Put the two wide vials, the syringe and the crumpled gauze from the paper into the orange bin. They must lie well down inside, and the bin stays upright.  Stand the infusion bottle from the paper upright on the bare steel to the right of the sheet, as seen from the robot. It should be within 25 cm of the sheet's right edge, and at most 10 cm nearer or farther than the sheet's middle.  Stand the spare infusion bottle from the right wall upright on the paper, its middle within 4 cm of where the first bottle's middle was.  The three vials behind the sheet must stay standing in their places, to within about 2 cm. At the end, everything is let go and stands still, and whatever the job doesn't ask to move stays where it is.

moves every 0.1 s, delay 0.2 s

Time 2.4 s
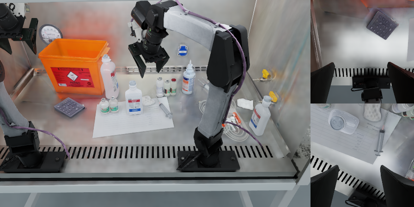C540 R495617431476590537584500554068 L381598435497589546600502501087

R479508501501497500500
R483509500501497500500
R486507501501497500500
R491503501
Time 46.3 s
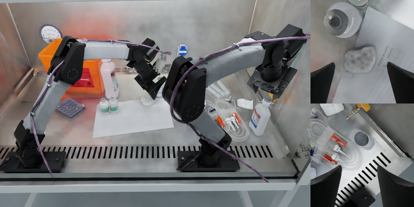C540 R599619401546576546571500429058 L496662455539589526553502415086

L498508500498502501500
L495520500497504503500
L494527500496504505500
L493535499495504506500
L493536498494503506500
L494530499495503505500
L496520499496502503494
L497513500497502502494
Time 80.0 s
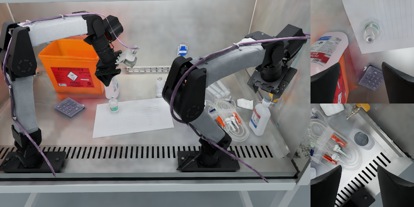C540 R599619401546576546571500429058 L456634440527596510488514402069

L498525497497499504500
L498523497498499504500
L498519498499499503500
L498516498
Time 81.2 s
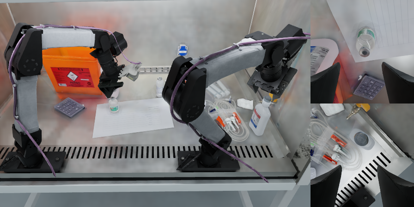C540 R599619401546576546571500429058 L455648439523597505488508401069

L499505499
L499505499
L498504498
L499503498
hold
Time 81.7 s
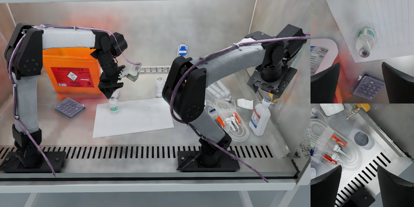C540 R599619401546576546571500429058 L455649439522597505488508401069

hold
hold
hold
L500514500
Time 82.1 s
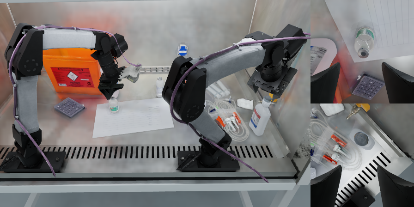C540 R599619401546576546571500429058 L455649439521598506489508401069

L499529500
L497529497
L496527496497500501500
L498525499
L499523500
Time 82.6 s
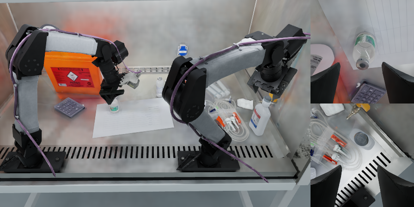C540 R599619401546576546571500429058 L455657439522597506489509401069

L498521498
L498512498499500500493
L499505499499500500493
L500500500499500500495
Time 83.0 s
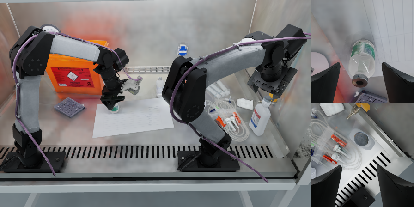C540 R599619401546576546571500429058 L455665439521598506489508401068

hold
hold
hold
L501499501500500499460
L501498501500500499460
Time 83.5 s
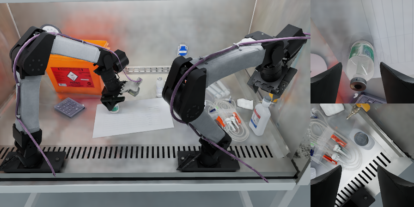C540 R599619401546576546571500429058 L454666438521598505489508401062

L501498501500500499460
L501498501500500499461
L501498501500500499461
L501499501500500499461
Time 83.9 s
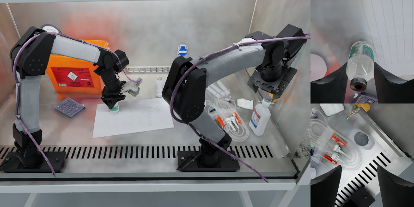C540 R599619401546576546571500429058 L454666438521598505489508401040

L501486502501500498490
L502474502502500498490
L505458505507500493490
L509445510513500489490
L510437511517500485490
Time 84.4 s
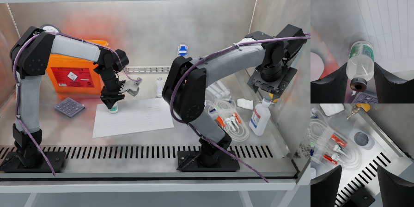C540 R599619401546576546571500429058 L454664437519598503489505401040

L509437511519501484490
L507457508514500488490
L501478501507500494490
L498495498
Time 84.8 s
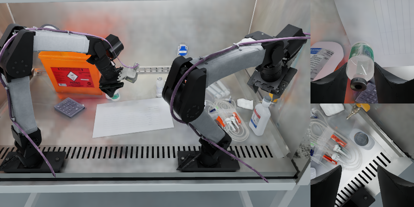C540 R599619401546576546571500429058 L457648441533593518490522403040

L497498498
L498497498
L498497498
L499496499
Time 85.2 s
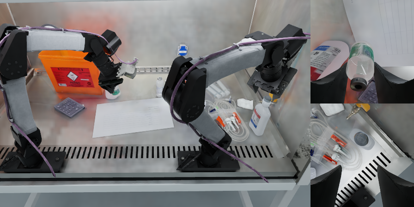C540 R599619401546576546571500429058 L457645441535592520491525404040

L500494500
L500494500
L500497500
hold
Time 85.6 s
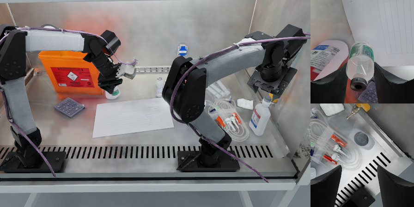C540 R599619401546576546571500429058 L457645441535591521491525404040

hold
hold
L496478504502500500490
L493454508504500500490
L492431516507500499490
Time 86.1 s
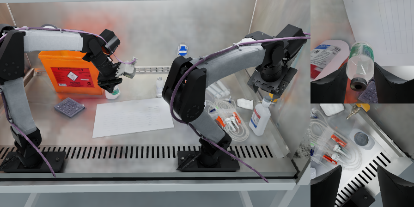C540 R599619401546576546571500429058 L457644440535591521491525404040

L493417526512500496490
L488420529513500496490
L484428529512500498490
L481441531510500500490
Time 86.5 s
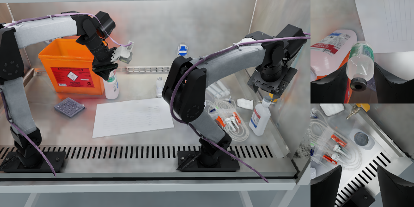C540 R599619401546576546571500429058 L454626443536591523493528404040

L482454534508501501490
L481473537506501503490
L481482538505502503490
L479489538504502503490
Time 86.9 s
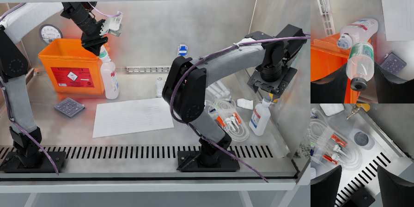C540 R599619401546576546571500429058 L447604451538586534496538408040

L478492538504502502490
L477500539503502502490
L477506539503503502490
L482509532501503502490
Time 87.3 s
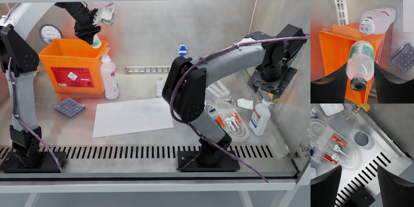C540 R599619401546576546571500429058 L439598463536585539498543410040

L481514531500504502490
L480516532500504502490
L477519534501503502490
L484517526500503502490
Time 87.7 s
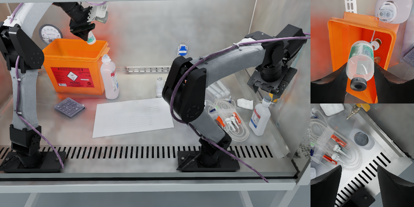C540 R599619401546576546571500429058 L431599473535584542498545411040

L485520525499503502490
L483523527499503501490
L478528529498503501490
L475532529497502502490
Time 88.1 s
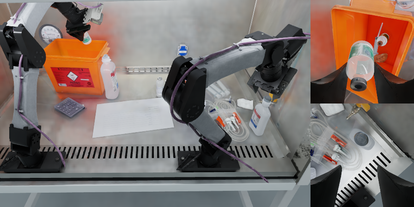C540 R599619401546576546571500429058 L424603481533584542497545411040

L477536527496503502490
L481533524497503502490
L481535521496503502490
L480538517494503502490
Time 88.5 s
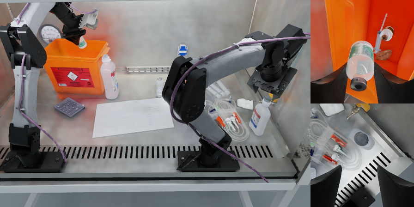C540 R599619401546576546571500429058 L415612488531586539497542409040

L482539514493503501490
L482543510491503502490
L482544506489504502490
L483543503489504502490
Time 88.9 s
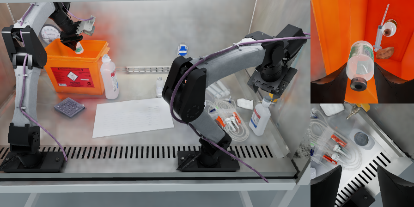C540 R599619401546576546571500429058 L408621493529589535497537407040

L484546501489504502490
L484546497488503502490
L484551493486503503490
L487546494487503502490
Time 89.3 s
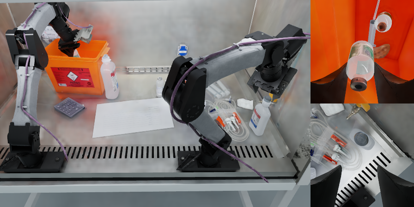C540 R599619401546576546571500429058 L402632493528593525495528404040

L488547491487503502490
L489544491488503503490
L490541492490502503490
L491537495491502503490
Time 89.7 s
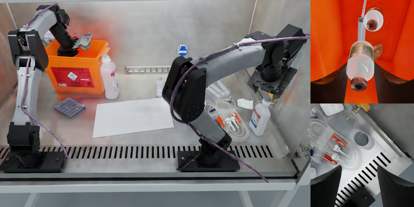C540 R599619401546576546571500429058 L399642490527595515493517402040

L491534494492502503490
L492530495493502502490
L493528496494502502490
L494525498495501502490
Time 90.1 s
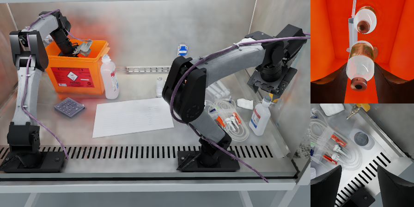C540 R599619401546576546571500429058 L397649489525596509492511401040

L494526497495501502490
L495526497495501502490
L495525496495501501490
L495522497495501501490
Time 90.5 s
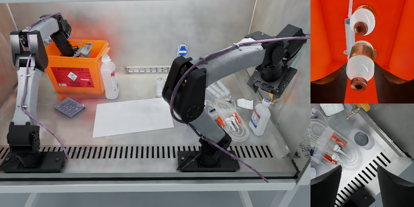C540 R599619401546576546571500429058 L397653488525597508491510401040

L495518497496501501490
L495516498496501501490
L496516497496501501490
L496515498496501501490
